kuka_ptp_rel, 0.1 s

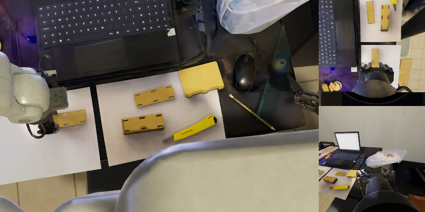R joints 44 -62 -107 138 42 -20 -18, 294 -328 191, 78 24 -59, 27 -96 -3, 89. L joints 129 67 -36 -119 -75 18 -6, 269 255 27, -1 0 -100, -100 -7 1, 35. Camera 103 13 1071, 16 -2 -99, -11 -99 0

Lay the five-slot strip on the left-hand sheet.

L: PTP_REL {A1 0.31, A2 0.01, A3 -0.03, A4 0.20, A5 0.02, A6 -0.03, A7 -0.14}
L: GRIP(24.1)
